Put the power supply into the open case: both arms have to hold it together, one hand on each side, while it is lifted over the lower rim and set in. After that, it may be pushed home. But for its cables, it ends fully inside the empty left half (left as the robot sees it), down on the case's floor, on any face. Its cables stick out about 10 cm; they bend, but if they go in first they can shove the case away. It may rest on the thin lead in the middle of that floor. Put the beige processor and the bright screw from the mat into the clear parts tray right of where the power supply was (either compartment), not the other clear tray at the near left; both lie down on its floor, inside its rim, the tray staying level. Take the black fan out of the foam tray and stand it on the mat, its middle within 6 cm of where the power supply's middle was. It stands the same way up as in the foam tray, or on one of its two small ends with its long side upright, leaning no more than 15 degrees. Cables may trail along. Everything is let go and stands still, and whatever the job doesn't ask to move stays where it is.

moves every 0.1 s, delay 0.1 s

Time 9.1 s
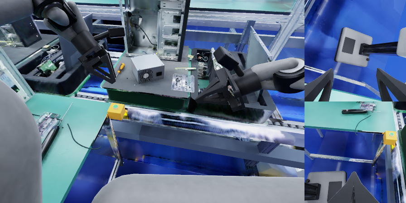C545 R529575322417555504506501600000e615515249 L470572341554581475521459411060e416519272

B519503501
B519503501
B519503501
B519502501
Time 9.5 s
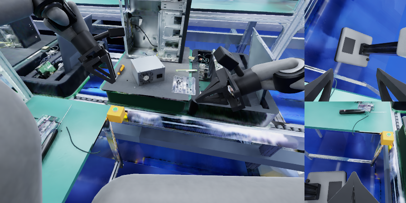C544 R532574324417555505507501600000e617514251 L474571343553581475521459411060e419519274

B519502501
B519502501
B519502501
B519503501
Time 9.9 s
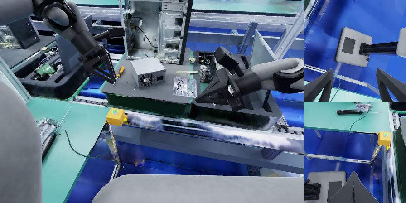C544 R526574327417555506507501600000e611514252 L468571346553581474520459411060e412518278

B519503501
B519503501
B519502501
B519502501
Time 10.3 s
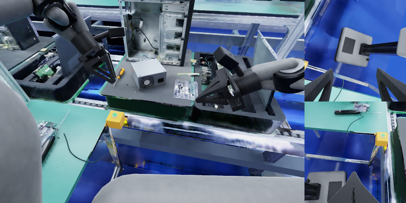C544 R530572324417555505507501600000e615512250 L471569343553581475520459411060e416516274

B519502501
B519502501
B519503500
B519503501
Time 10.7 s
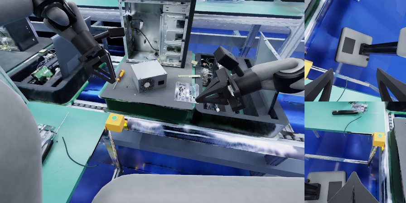C544 R534569326417555503505501600000e621509254 L475566344554581476522459412060e422514274

B519503501
B519502501
B519502501
B519502501
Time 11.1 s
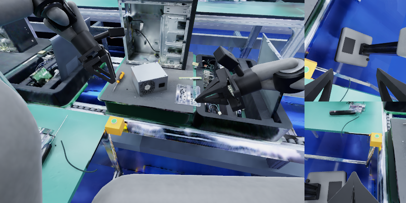C544 R532571323417555504505501600000e618511251 L473568341554581476522459412060e419516271

B519502501
B519503501
B518503501
B519503500
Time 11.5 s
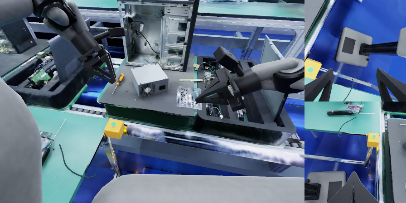C545 R529572324417555505506501600000e615512250 L471569343553581475521459411060e416516273

B519503501
B519502501
B519502501
B519502501
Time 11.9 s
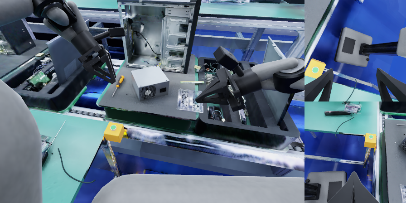C545 R527574324417555505507501600000e612513250 L468570343553581475520459411060e413518274

B519502501
B519503501
B519503501
B519503501
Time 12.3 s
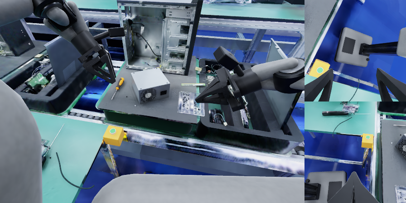C545 R529572324417555504506501600000e615512251 L471569342554581475521459411060e416516273

B519502501
B519502501
B519502501
B519502501
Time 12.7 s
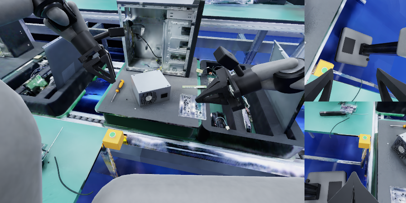C545 R529571326417555505506501600000e615511252 L471568345553581475521459411060e416516275

B519503500
B519503501
B519503501
B519502501
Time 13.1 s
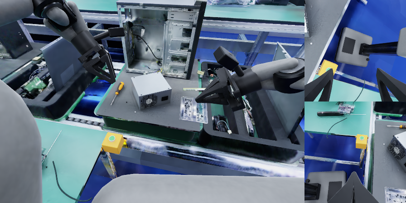C544 R530572325417555504505501600000e616511253 L471569344554581475521459411060e417516274

B519502501
B519502501
B519502500
B518503501
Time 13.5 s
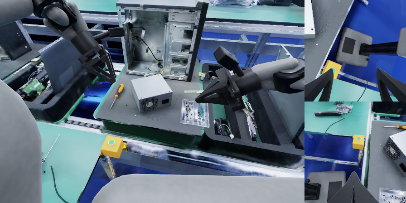C544 R533570327417555504505501600000e619510255 L475567346554581475521459411060e420515276

B518503501
B518503501
B519502501
B519502501
